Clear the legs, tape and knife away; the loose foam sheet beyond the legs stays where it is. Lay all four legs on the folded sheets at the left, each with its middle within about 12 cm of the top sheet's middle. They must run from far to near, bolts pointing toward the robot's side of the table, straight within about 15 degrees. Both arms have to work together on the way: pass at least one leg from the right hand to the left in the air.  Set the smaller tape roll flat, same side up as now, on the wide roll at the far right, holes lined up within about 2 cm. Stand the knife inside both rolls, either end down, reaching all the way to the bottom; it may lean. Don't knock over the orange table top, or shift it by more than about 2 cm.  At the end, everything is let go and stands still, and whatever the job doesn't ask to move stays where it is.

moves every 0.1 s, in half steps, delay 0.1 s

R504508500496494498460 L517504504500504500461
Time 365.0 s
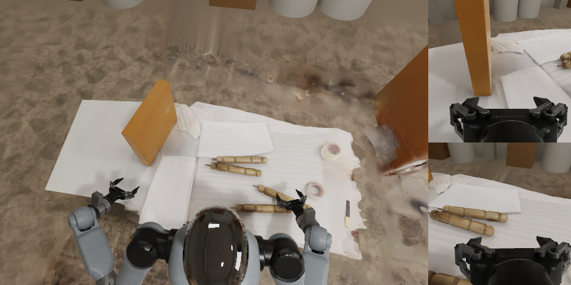C564 R593789324486556581598497518102e580749180 L394792337538559571589498454102e408759206

R506516499494486499460 L531506507500508500461
R518534498485472496465 L568512517500518500471
R526550497479462494484e645452541 L597518524500526502490e469488511
R534558498477456490495e661438557 L618522528500530502500e462490518
R533564492476452486500 L623524523500532500500
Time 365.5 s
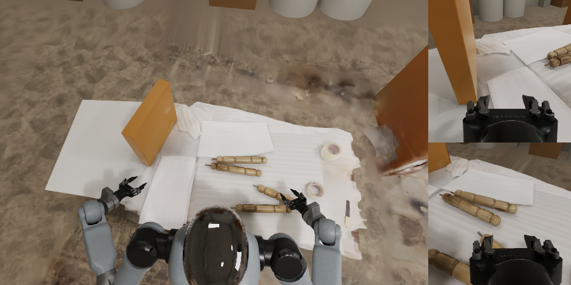C564 R596798323469567567590497544059e601742188 L411796342549559564580498441064e405759210

R535564492476452484500 L626524527500532500500
R538564494478454484500 L624522529500532500500
R536562496480454482500 L624522527500532500500
R536564496480454482500 L622524527500532502500
R534558496482456480500 L620526528500532502500
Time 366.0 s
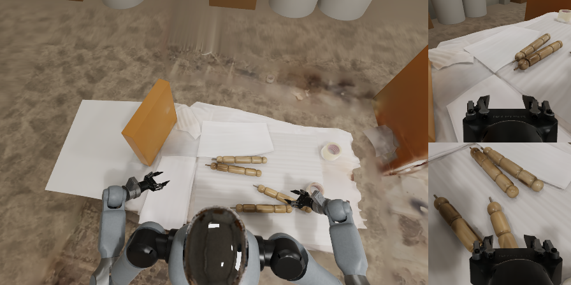C564 R603813322456582537562498578059e628728209 L442803348564560548560499420063e397762223

R536558494484456480500 L620526528500532500500
R524542495488468485500 L620526528500530500500
R522528498493480489500 L620526528500530500500
R508514499497490494500 L620526528500530500500e498522611
R506504501 L618528528498532502500e510524616
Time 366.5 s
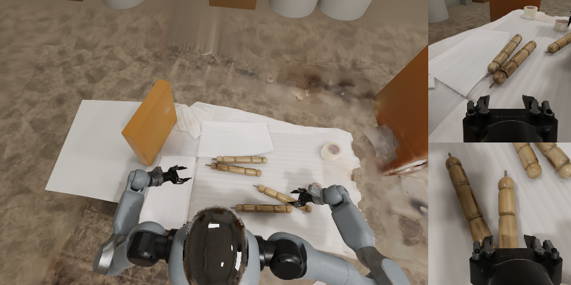C564 R608822321459589519541499591059e640717227 L473809355575560529536499407063e395768247

L616528528498532502500
L618526530500530500500
L620528528500530500500
L620528528500530502500
L618528530500530502500
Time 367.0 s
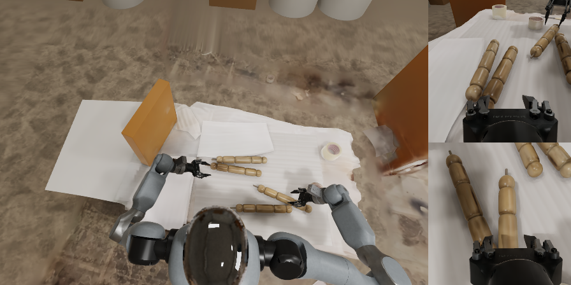C564 R609822321460589519541499591059e640716228 L504815362579561507509500400063e405774275

L618530528498532500500
L611530526498530500500
L603530527498526502500e575480605
L572524518498518502500e550476577
L544518515500512502500
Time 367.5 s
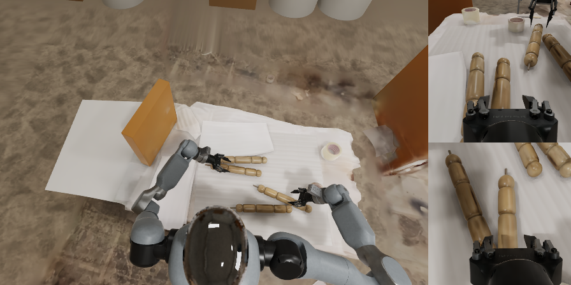C564 R609822321460589519541499591059e640716228 L531820368578561488484500401063e422773298

L517514508
L508506501
hold
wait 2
R496510500 L502510500
R492520503 L506520499
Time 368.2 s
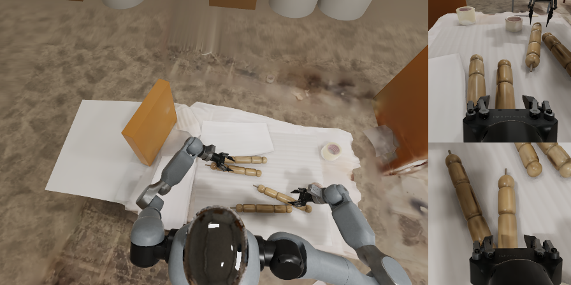C564 R609823321460590520541498591059e640717228 L533823369578561486482500402063e427772303

R485542506 L516542496
R481558510 L521560494498502500500e515498510
R481558508 L519564492e513496513
R479550508 L512556497
R486532505 L508532501
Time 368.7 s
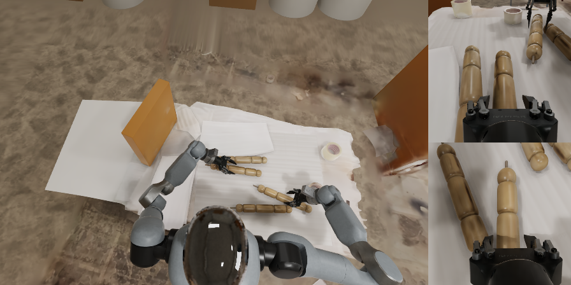C564 R605835323460590520541498591059e639723231 L537835368577561485481499402063e429772305

R492518503 L506518499
R496506500500502502460 L502508502500500500460
R496504498500502502460 L502504502502500500460
R498502498500500500460 L500500502502500500460e491492509
R498502498500500500460 L500500500500500500460e491492509
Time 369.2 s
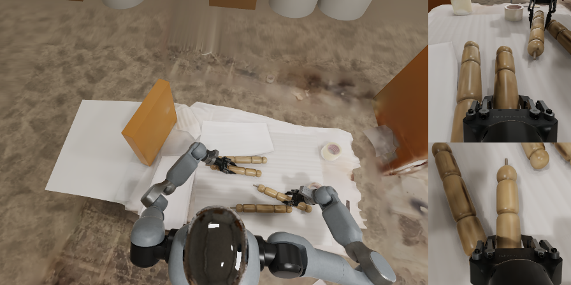C564 R604837324460589520541498591048e638728231 L538837368578561485481499402049e431772305

R498502498500500500460 L500500500500500502460
R498502498500500500460 L500500500500500502460
hold
hold
hold
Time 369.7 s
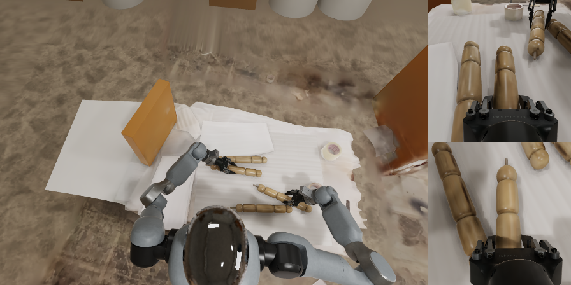C564 R604837324460589520542498591048e638726231 L538837368577562485481499402049e429771306

R498484498 L500484500
R498466498 L500468500
R492428503 L496432500
R489398511502496500490 L494402503502496496490
R456412521502486500490 L466408502504484496490
R425442528500478498490 L439432492504476498490
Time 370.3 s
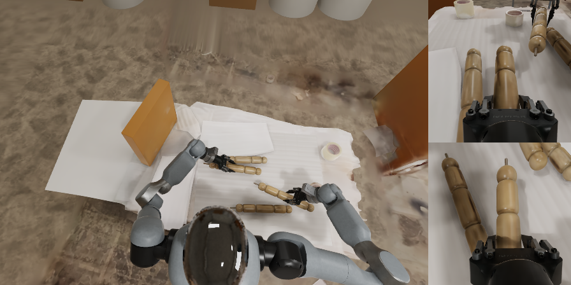C564 R602822324460590519540498592048e640720233 L534823369578562489487499401049e421770301

R387468536500474502490 L405470478502466498490
R369476554504472504490 L395476477502460496490
R359480555505470506490 L385482474502458498490
R361480555505470506490 L385480478504458498490
R365482553502470504490 L387478480504456498490
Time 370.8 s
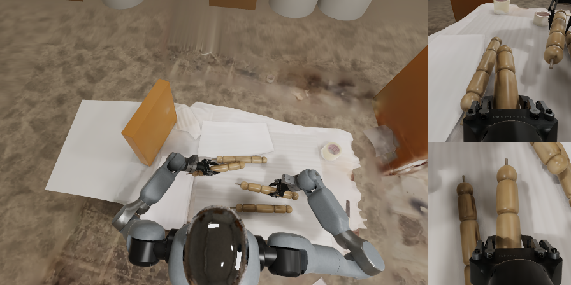C564 R573819333457590508516499599048e634739247 L504821364576563518524499403049e400770274

R364484549502470502490 L383482478502456498490
R369484550502470502490e458542617 L385484476502458498490
R370486548500470504490e457524623 L381484480502456500490
R376488547500470502490 L381486480502456500490
R376488545502472500490 L381486480502456500490
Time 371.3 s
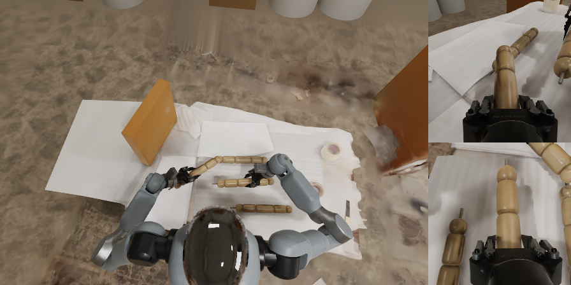C564 R540818344456590496490499599048e621752274 L472820359562563547560499420049e392765241

R372488544500472500490 L381486480502456498490
R372488544500470502490e425490625 L379486481502456498490
R380490545500470502490e426474620 L379486483502456500490
R392492546502472498490 L378486483502454500490
R419492533500482500490 L379486483502454500490
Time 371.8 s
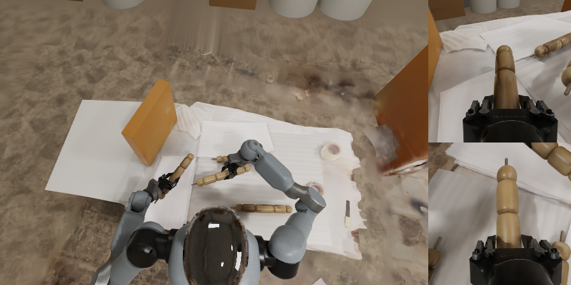C564 R510817354458590486465498594048e604753299 L441818354539563568587499450049e399759215

R444492522500488500490 L378490483502456500490e543480435
R481496512e494464537 L394508487502464500490e530486459
R493494507e513456529 L407526492502470500490
R511496507 L441556494500482498490
R509496505 L462574498500490500490
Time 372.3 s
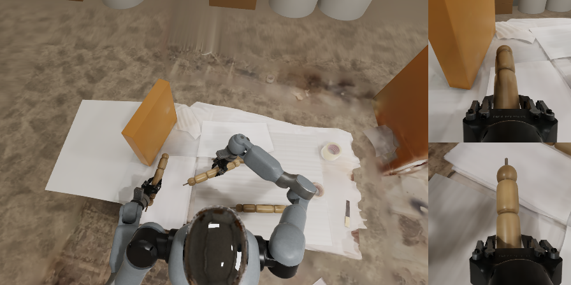C564 R502816356459590484460498592048e597748310 L416824350518562576597499478049e408757204

R502496502e513470513 L484566502
R502494504e516462518 L494548503e497508512
R509496507 L499522506e493502509
L501508506
L501500506
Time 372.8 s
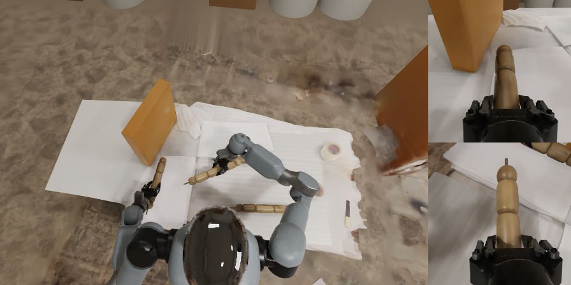C564 R503816357459590484460498592048e599744312 L414835350517562576598499479049e409759206

Re507478509 L500498504
Re507478509
R502500504 L500498504
L498498504
L500498504
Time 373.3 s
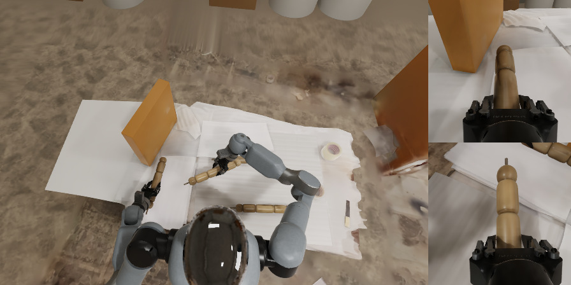C564 R503816357459590484460498592048e600743312 L414835350517562576598499479049e409759206

hold
hold
hold
hold
hold
L498500500500500500514
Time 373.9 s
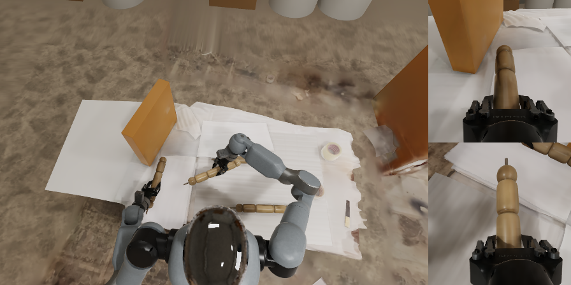C564 R502816357459590483460498592048e600742313 L414835350516562577598499480049e409759206

L498500500500500500510
L500488500500500500508
L500480498
L504446498500502500500
L506424495500504500500
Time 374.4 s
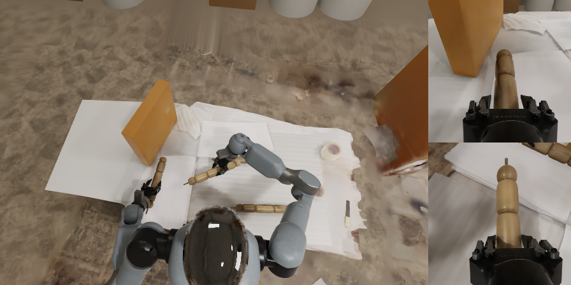C564 R502816357459590483460498592048e600742313 L415830351517562577598499479058e407758206

L538412496502518502518
L565418491502528502518
L599436483504540500513
L617448482504548498500e428454522
L622458477502552498500e422458540
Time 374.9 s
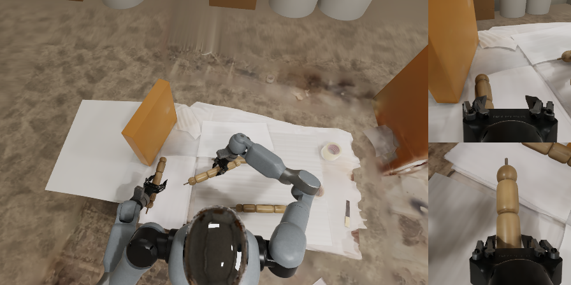C564 R502816357459590483460498592048e600742313 L433811349537559571589500454075e397751208

L622458477504552500500
L622460479504552498500
L625456481504552498500
L620464493502548498500
L623476501502544498500
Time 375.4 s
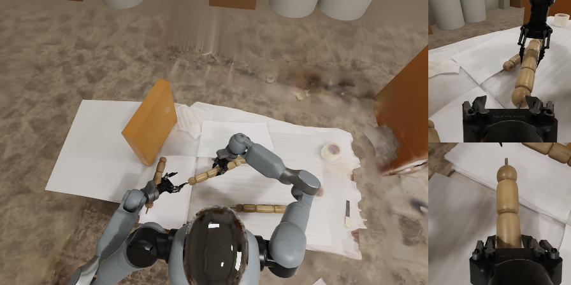C564 R502816357459590483460498592048e600742313 L465800345567557548559500419075e383748225

L617498522502534500500
L614518534498526500500
L595540538498518500500
L578556534500512500500e533550583
L550570519498506500500e529536547
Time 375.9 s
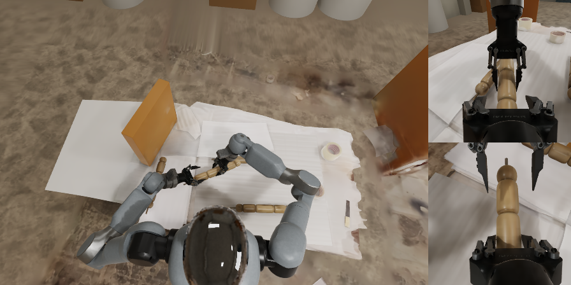C564 R502816357459590483460498592048e600742313 L491805353576556533539501408075e382758251

L528568513
L511552507
L506530501
L500512502498500500460
L500506500498500500460
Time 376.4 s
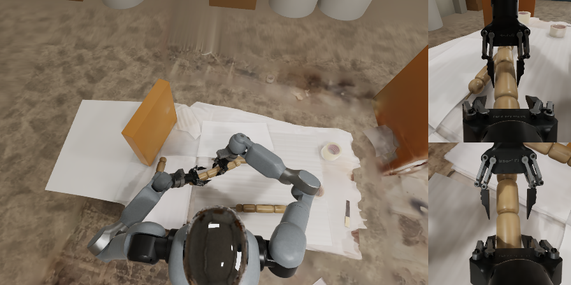C564 R502816357459590483460498592048e600742313 L495815355576556532538501408065e386763256

L500504500500500500460
L500504500500498500460
L500504498500498500460
L500502498500498500460e496496502
Le494496505
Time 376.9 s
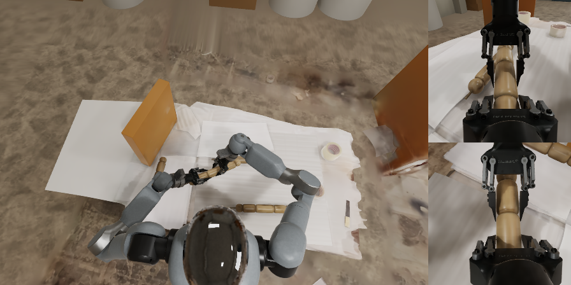C564 R502816357459590484460498592048e600742313 L495815355576556532539500408049e386763256

hold
hold
hold
R500500500500500500529
R500500500500500500529
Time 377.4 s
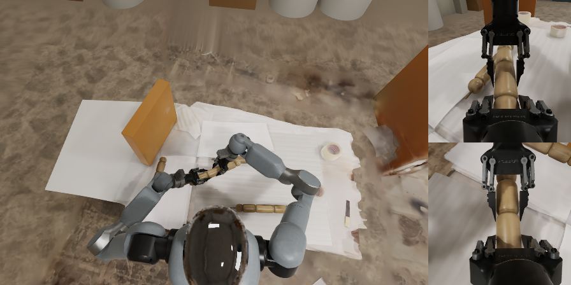C564 R502816357459590484460498592049e600741313 L495815354576556533539500408049e385762256

R506486503500500500526
R515474504500500500510e517462510 L502496500
R533444511500502500500e535444508 L485496496500494498490
R552426517502504498500 L469496491500486498490
R571442505500518500526 L430500481500472500490
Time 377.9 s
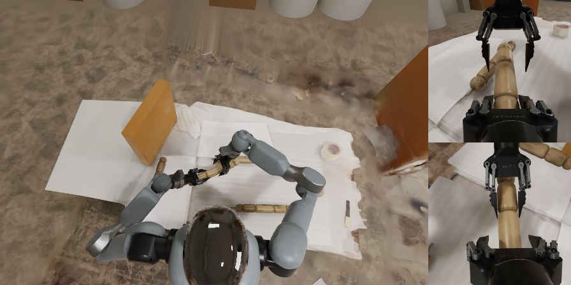C564 R508805358458589484462499592076e607735310 L491816354574556536544500410049e384759249

R582466493500530504526 L403496474500460500490e474446388
R600498477498542504519e599486407 L382498466500452500490
R603512469498548504505e599488387 L382492464502450498490
R611520462498550504500 L380492464500448498490
R604518461499550506500 L378494467500448498490
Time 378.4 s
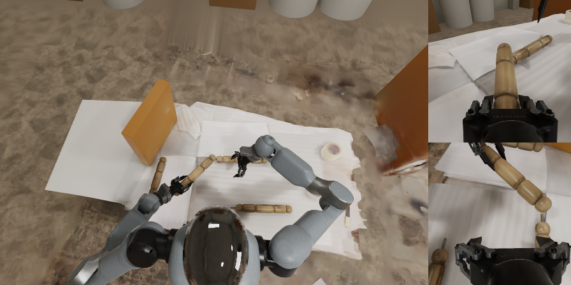C564 R531802355451587501499498600102e626730290 L462817346553556564577500437049e384747221

R607518463498550504500 L376492469502448500490
R607520463500550504500 L376496467500448500490
R607520463500550504500 L389510474500456500490e576486416
R606520461500550504500 L401524480502462500490e572502438
R606520461500550504500 L430556489502476500490
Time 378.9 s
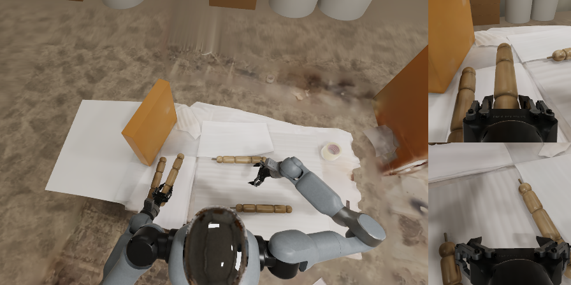C564 R557805348452584526544498590102e640721259 L433818340522555580596500474049e397741199

R608522458500550504500 L457580492500488500490
R608522460502550502500 L480574498
R608522460502550502500 L492556501
R608522458500550502500 L498530504
R610524456500550502500 L500514502
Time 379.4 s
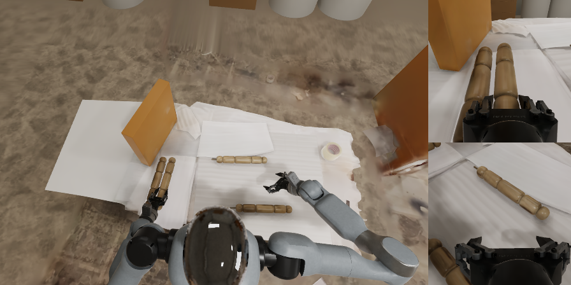C564 R584809341465581548580499560102e643701239 L427833338518556581598500479049e402745198

R608522458502550502500 L500504502500500500514
R606522457502550500500 L500502502500500500510
R606520459502550500500 L500490502500500500508
R604520459502550502500e492452503 L500482500
R606522461504550500500e495462509 L504454500
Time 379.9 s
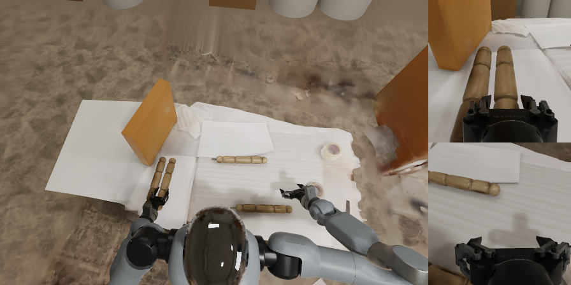C564 R610812334489577563598500517102e642686234 L427831339518555582598500479057e402745198

R610524458502550498500 L506432499500502500500
R608522460502550498500 L534428515500514500516
R611518462504550498500 L559440524500522500516e478500518
R605518463504548498500 L589464539502532500512e469528548
R601518463504546498500 L608484549502538502500
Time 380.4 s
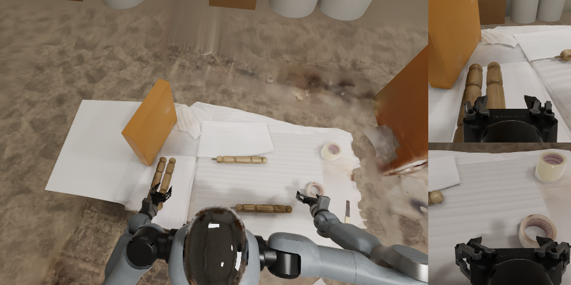C564 R637816326519575564596499472102e641682235 L438817343529555578594499466073e397744203

R572514474502532498500 L614496552500542502500
R547510485502520498500 L614502548498542500500
R521504494502510498500 L610502549500542500500
R508504495 L612504548500542502500
L610504551500542502500
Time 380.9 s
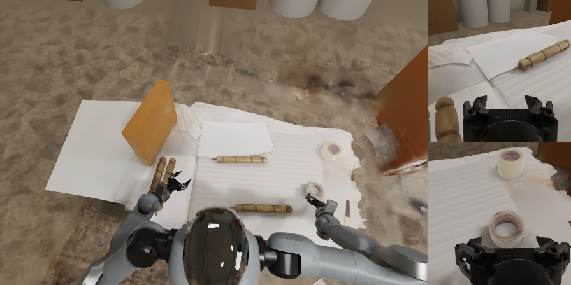C564 R647818322531573560590498456102e641684235 L468816356556555562574500433073e388756229

L610504553500542502500
L606506553498540502500
L606506551498540502500
L606506553500540502500
L608508553498540502500
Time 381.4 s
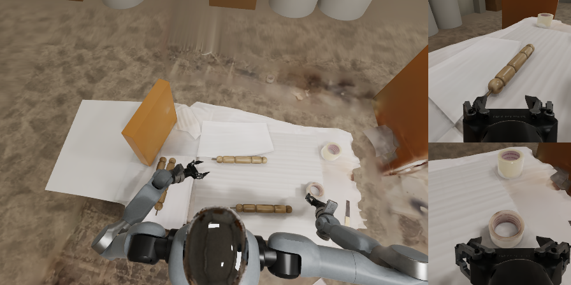C564 R647818322531574560590498456102e641684235 L497815368575555537544500410073e392766265

L608508555498540502500
L609506557500540502500
L606510555498538502500
L604512555498538502500
L593526546498530504500
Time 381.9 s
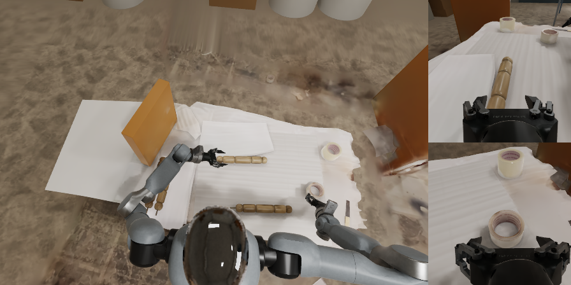C564 R647818322531573560590498456102e641684235 L527814380584555507507501400073e411768298

L582540538498522504500
L556546516496512502500
L533540509
L507528505
L502512502
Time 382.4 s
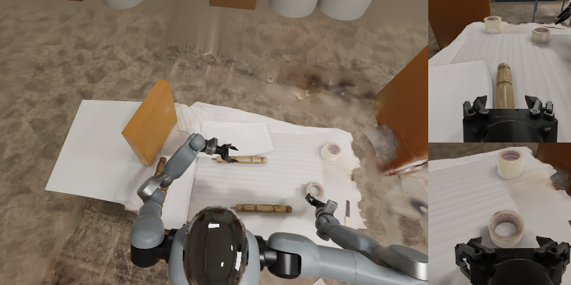C564 R647818322531573560590498456102e641684235 L541821385583555497497500400073e428766312

hold
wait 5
R503510508 L504510500
R508522515 L508520499
R514542533 L516544498
R521558546 L520562498498500502500
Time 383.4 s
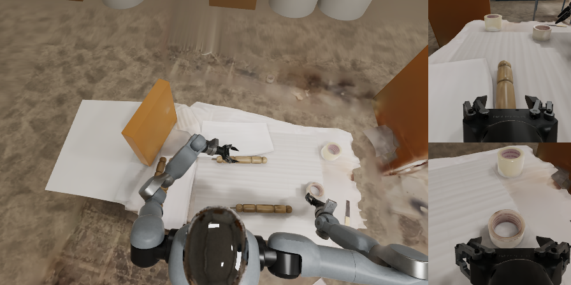C564 R648823325531574560590498456102e642690236 L543825386583555498497501400073e431766312

R523560548 L518566496
R523552542 L514558501
R520542536 L506538501
R516536533 L500524500
R513524525 L498510500500500502460e495492509
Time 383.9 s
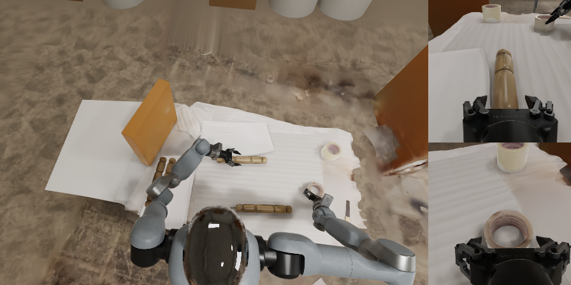C564 R653836334531574560590498456102e644703240 L546837385583556497497499400073e437767313

R508516517 L500504500500500502460e491490511
R503506510500500502460 L498500500500500500460
R498502504500500502460 L496500500500500500460
R500498502500500500460 L498500500500500500460
R500500502500500500460 L498500500500500500460
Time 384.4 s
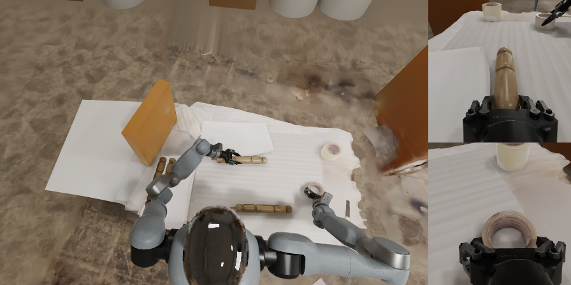C564 R654838336531574560590498456093e643707241 L547837385582557497497500400049e436766314

R500500502500500500460
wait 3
R500488504 L500484500
R503476506 L500468500
R517456526502502500490 L498434496500498500490
R529444547502504500490 L499404494
